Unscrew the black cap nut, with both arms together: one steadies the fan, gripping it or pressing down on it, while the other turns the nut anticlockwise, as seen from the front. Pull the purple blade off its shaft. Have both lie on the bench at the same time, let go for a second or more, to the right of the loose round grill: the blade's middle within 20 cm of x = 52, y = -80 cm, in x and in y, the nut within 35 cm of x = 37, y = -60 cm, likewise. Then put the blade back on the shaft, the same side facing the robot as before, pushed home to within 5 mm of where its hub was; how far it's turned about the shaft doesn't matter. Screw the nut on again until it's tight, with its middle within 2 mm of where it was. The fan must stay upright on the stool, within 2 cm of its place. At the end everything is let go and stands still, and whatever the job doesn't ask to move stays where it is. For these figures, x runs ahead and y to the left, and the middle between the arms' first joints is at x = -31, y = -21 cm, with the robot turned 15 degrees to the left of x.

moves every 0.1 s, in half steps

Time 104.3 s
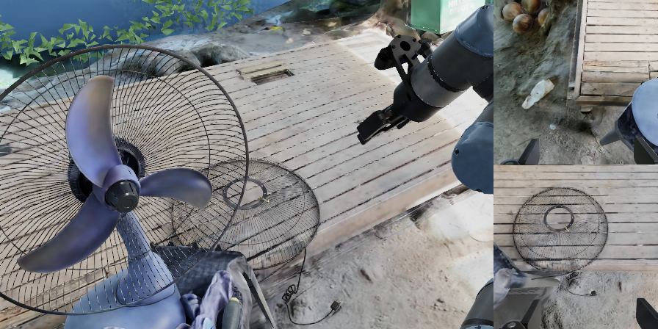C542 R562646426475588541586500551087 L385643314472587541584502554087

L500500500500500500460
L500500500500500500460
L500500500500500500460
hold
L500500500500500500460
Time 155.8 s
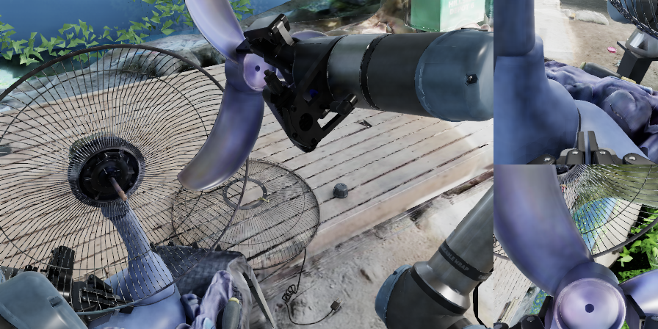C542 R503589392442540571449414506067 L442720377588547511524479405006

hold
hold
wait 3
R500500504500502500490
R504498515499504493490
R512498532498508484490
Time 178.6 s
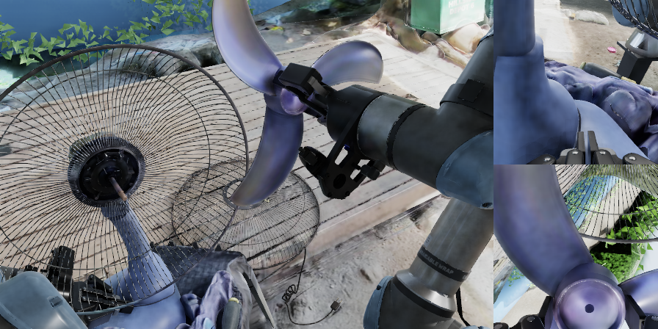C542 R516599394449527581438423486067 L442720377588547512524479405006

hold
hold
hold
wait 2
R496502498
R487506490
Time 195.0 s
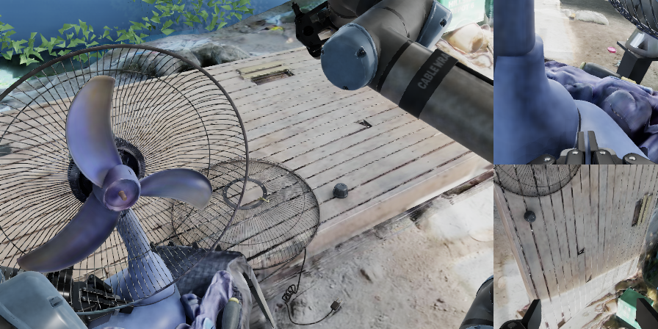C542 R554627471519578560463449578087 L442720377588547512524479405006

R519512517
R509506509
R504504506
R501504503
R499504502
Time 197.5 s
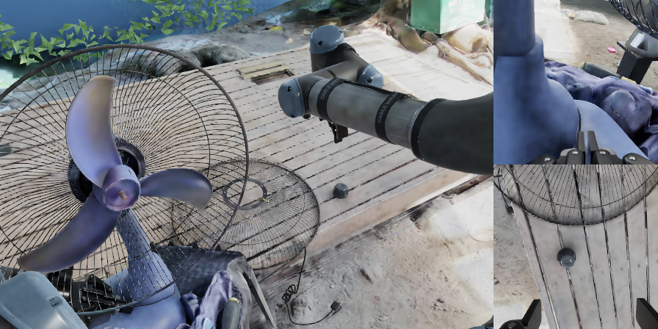C542 R557705501517597518466488593087 L442720377588547512524479405006

R569752531466504518500
R579766520464506521500
R567714512472504518500
R566702503474504519500
R554656498480504515500
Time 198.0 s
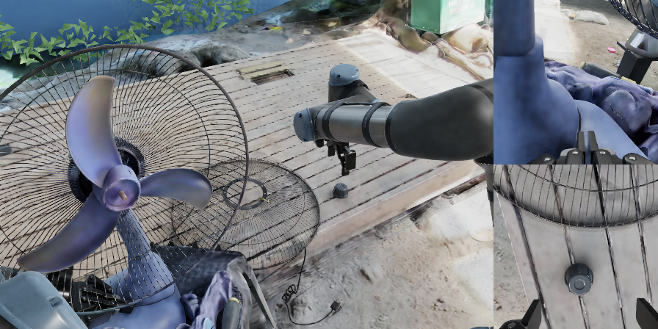C542 R568744505507600500469502595087 L442720377588547512524479405006

R538608497487504510500
R525568498492502508500
R514536498
R507518499
R504508500
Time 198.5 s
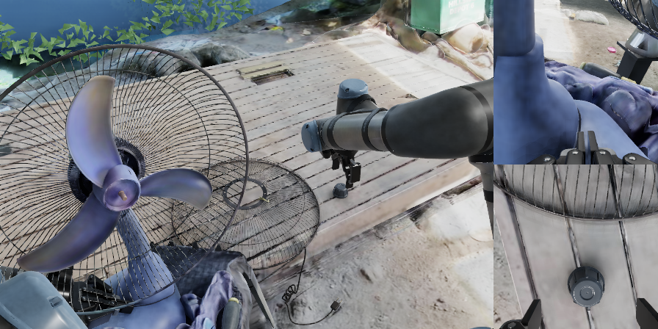C542 R572754505504600496470505595087 L442720377588547512524479405006

R502504501
hold
hold
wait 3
R500518500
R502556501502500496500
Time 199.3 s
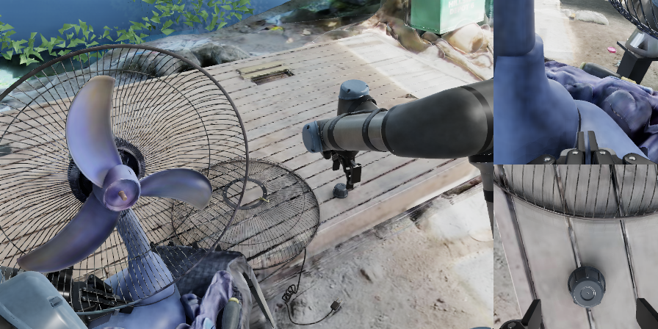C542 R572755505503600496469505595087 L442720377588547512524479405006

R503574499
R503568497
R502548496
R499528497
R499514497
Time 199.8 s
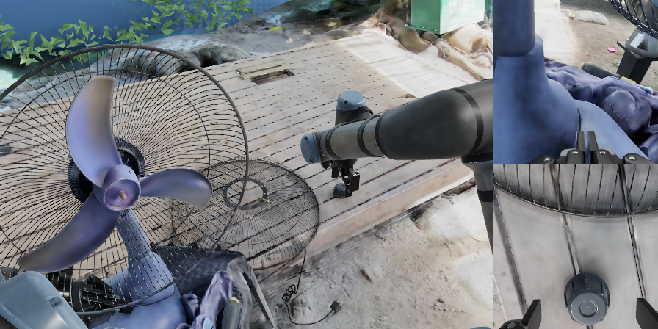C542 R572763505504600496470505595087 L442720377588547512524479405006

R499508497
R499504497
hold
hold
hold
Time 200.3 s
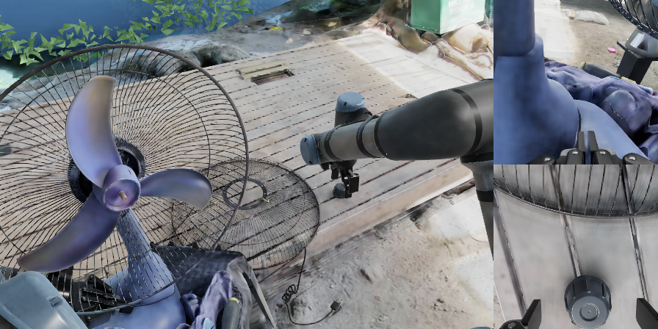C542 R572764504505600496470505595087 L442720377588547512524479405006

R500500500501500498460
R500500500501500498460
R499500502500500500460
hold
R499498502500500500460
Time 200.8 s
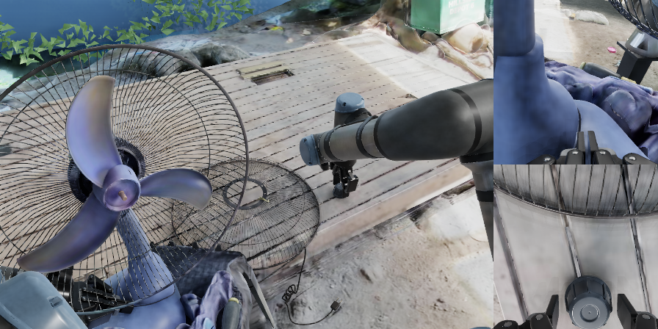C542 R572764504505600496470505595052 L442720377588547512524479405006

R499498502500500500460
R502498501500500500460
R502500501500500500460
R502500501500500500460
R500500500500500500460
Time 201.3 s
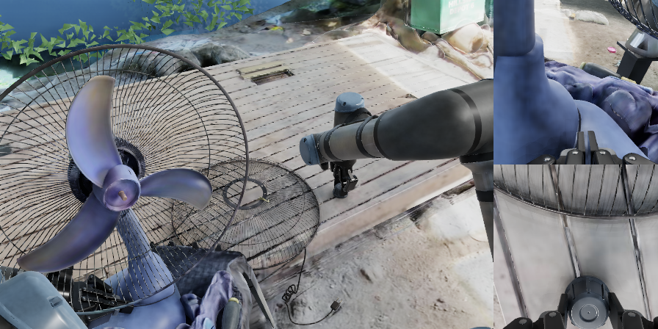C542 R572764504505600496470505595041 L442720377588547512524479405006

R500500500500500500460
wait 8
R500496500
R500492500
R500478500
R499464502
R498440504
R498418505
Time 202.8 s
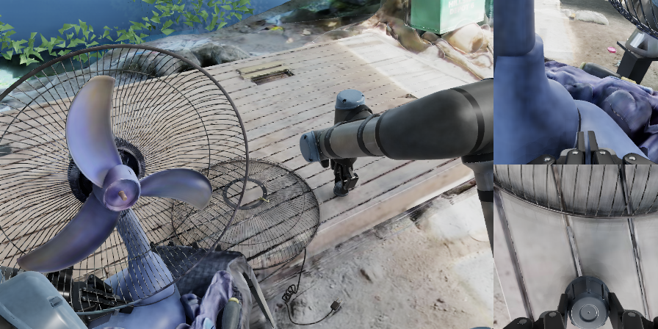C542 R572762504505600496470505595041 L442720377588547512524479405006

R508408482504504502490
R519400458505508502490
R524390427508510501490
R529384401510514502490
R518376385513514499490
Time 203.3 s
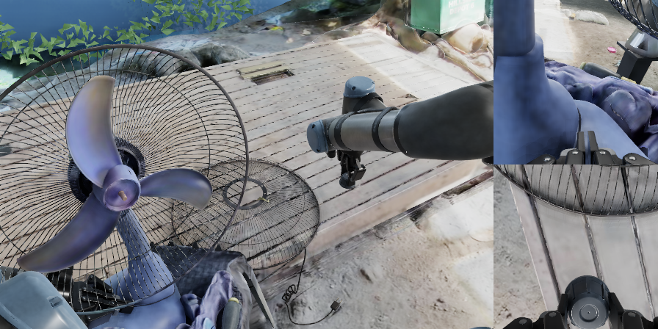C542 R575746497504600499473503596041 L442720377588547512524479405006

R507370376516512498490
R493370372517510497490
R491400402514506498490
R483400400515506496490
R473400398518504495490
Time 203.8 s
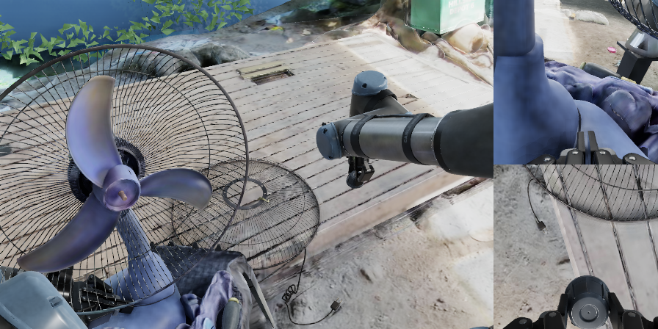C542 R574729480506600506478495597041 L442720377588547512524479405006

R464390390520504494490
R452384380523502493490
R446380375526500492490
R457408404520500494490
R453410403524498495490
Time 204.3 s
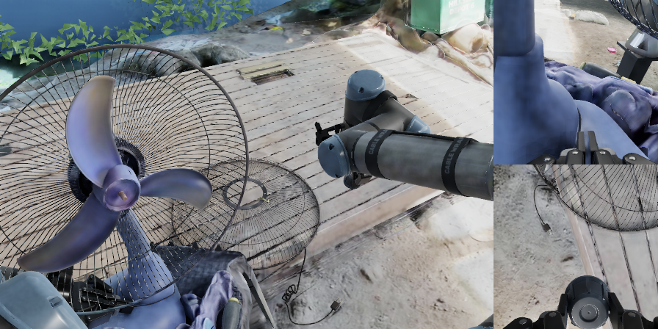C542 R568713465510598516478486597041 L442720377588547512524479405006

R450408401526498496490
R440398393530496496490
R435390386534494498490
R429386383537492501490
R426384382540492504490
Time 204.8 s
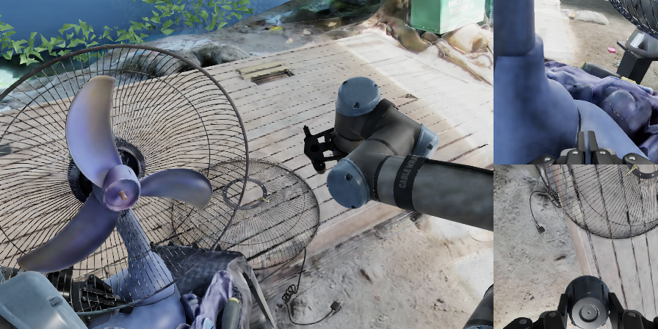C542 R558697448511594532476471593041 L442720377588547512524479405006

R424382381541490507490
R442410409532492508490
R441410410531490509490
R438406409531488514490
R430396401536486518490
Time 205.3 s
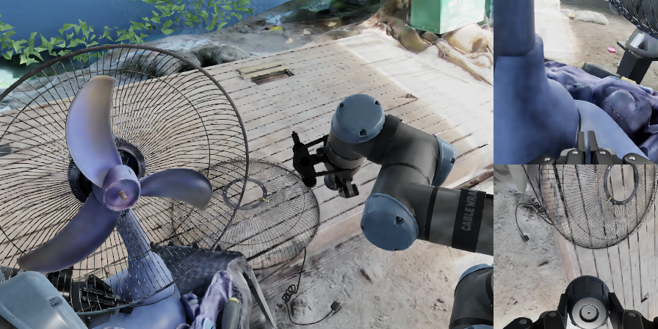C542 R548682433505587549473454584041 L442720377588547512524479405006

R424386394536484523490
R420382390536482527490
R419378387535478531490
R438406413526482525490
R438404413525482527490
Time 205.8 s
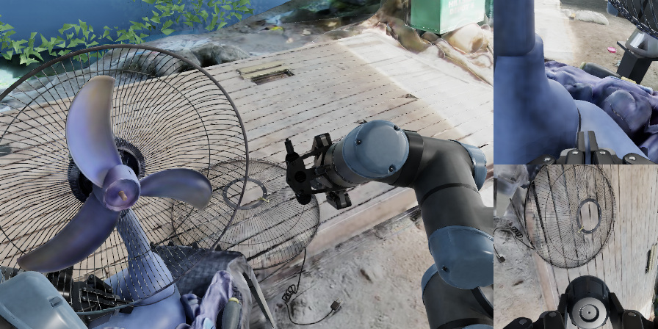C542 R536665417490576564472436572041 L442720377588547512524479405006

R437402411522480529490
R430392401521476531490
R426382391518474534490
R425378383518472534490
R443404411512478527490
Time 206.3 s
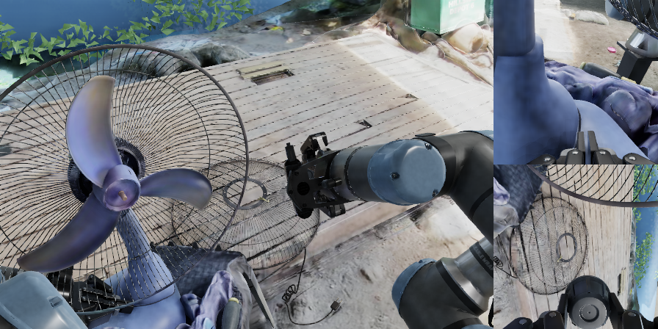C542 R526649402471566569475425562041 L442720377588547512524479405006

R447406408509478524490
R447406407508478521490
R455416414508480517490
R462426424507482514490
R473450447505488509490
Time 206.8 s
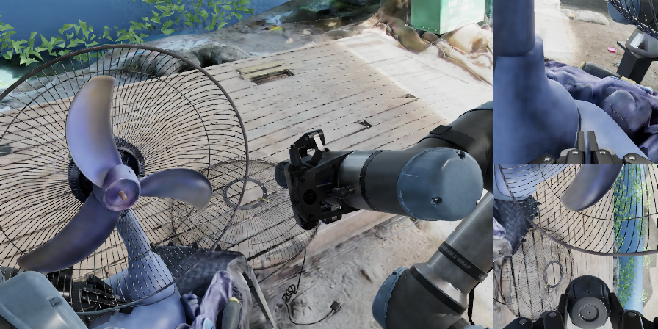C542 R518637389457560568477420555041 L442720377588547512524479405006

R484468467502492505490
R491482481
R495490491
R498494495
hold
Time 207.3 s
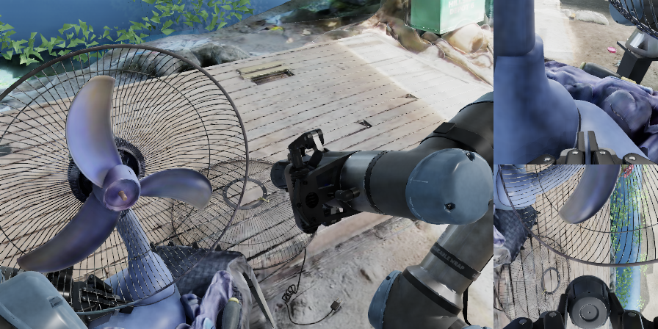C542 R517634385454559567476419554041 L442720377588547512524479405006

hold
hold
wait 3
R486498496504500502490
R446488483511500505490
R389476464524500511490
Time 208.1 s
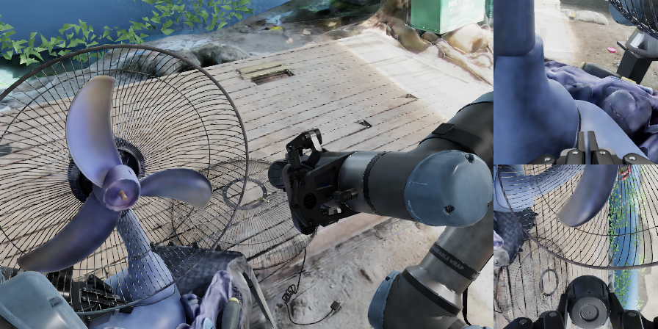C542 R514633384454557568477418553041 L442720377588547512524479405006

R326470443537500516490
R276472427548498521490
R245482419557498523490
R297492436547498518490
R299508439548500519490
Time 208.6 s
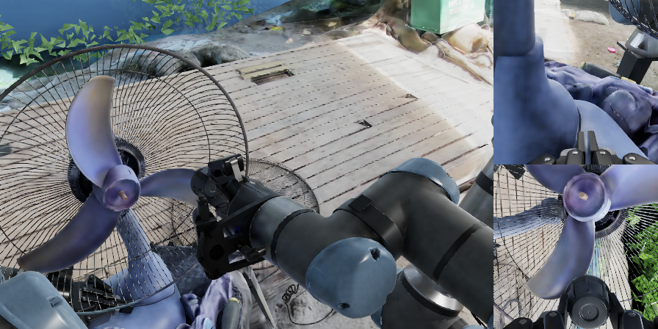C542 R486629375449537577485407535041 L442720377588547512524479405006

R316520447547500517490
R330530453545502516490
R363530463538502513490
R408524476526500510490
R445516486515500505490
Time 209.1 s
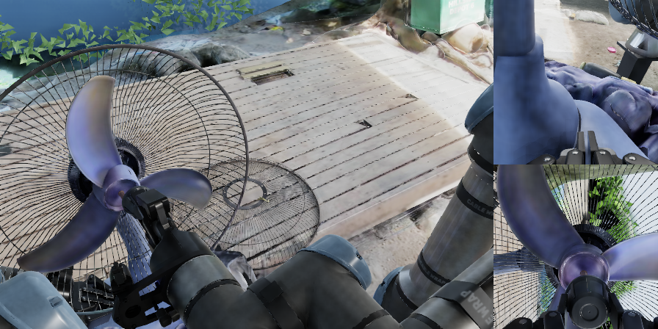C542 R461632368447514583493401512041 L442720377588547512524479405006

R472508494507500503490
R487506499
R496504500
hold
hold
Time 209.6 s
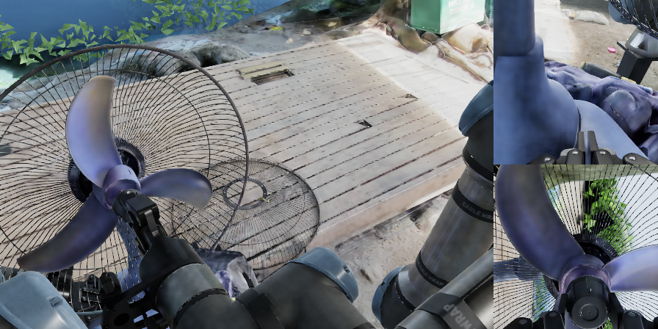C542 R458632367447512584494401510041 L442720377588547512524479405006

hold
hold
hold
hold
R498500505
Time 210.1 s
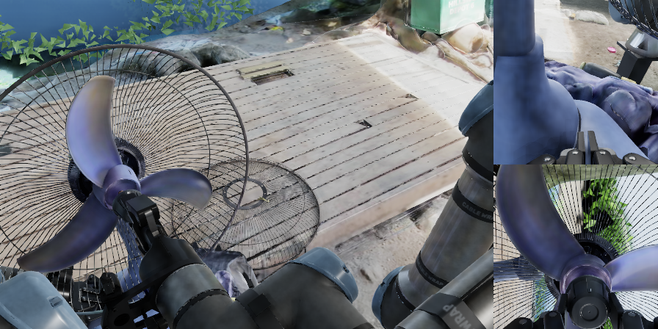C542 R458633367447512584494401510041 L442720377588547512524479405006

R494502508
R493502510
R491502511
R492502512
R492502512
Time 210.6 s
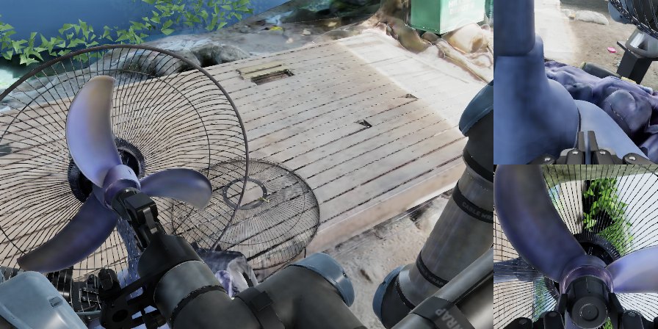C542 R457633369447512584494401510041 L442720377588547512524479405006

R493500510
R494500508
R494500508
R494500508
R495500506
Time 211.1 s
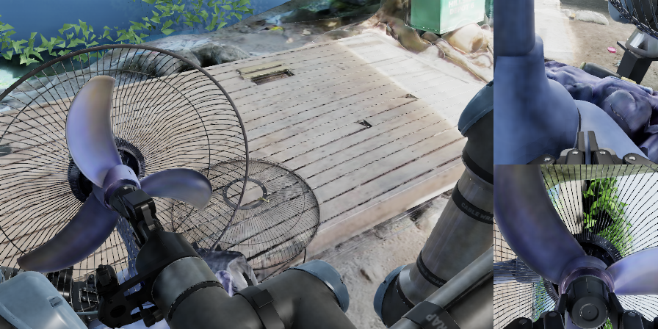C542 R456633370447512584494401510041 L442720377588547512524479405006

R495502506
R495502506
R496502505
R496502505
R496500505
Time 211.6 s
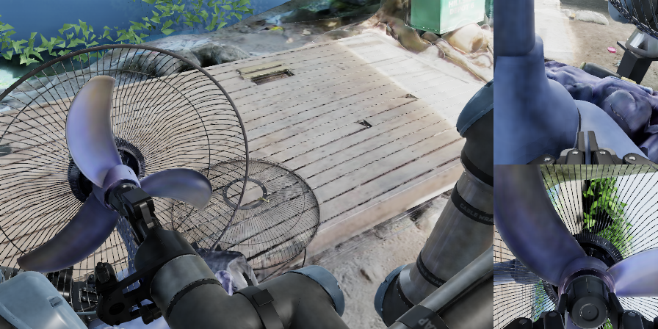C542 R456633371447512584494401510041 L442720377588547512524479405006

R495500506
R495500506
R496500505
R496502505
R496500505
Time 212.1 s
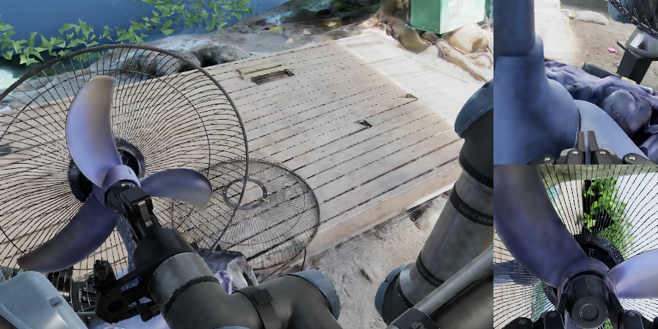C542 R455633372447512584494401510041 L442720377588547512524479405006

R498500505
R498500504
hold
hold
hold
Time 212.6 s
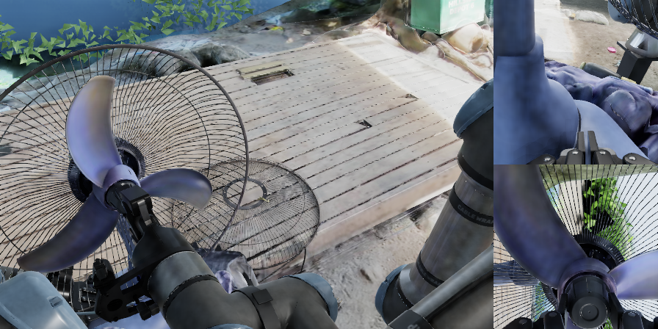C542 R455633372447512584494401510041 L442720377588547512524479405006

hold
hold
R499500502
R497500503
R497500503498500505490
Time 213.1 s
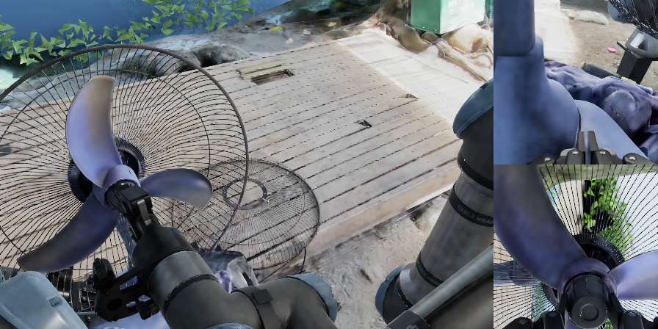C542 R455634372447512584494401510041 L442720377588547512524479405006

R497500503493502510490
R498500504487504520490
R498500504480504530490
R498500504475506541490
R498500504469506550490
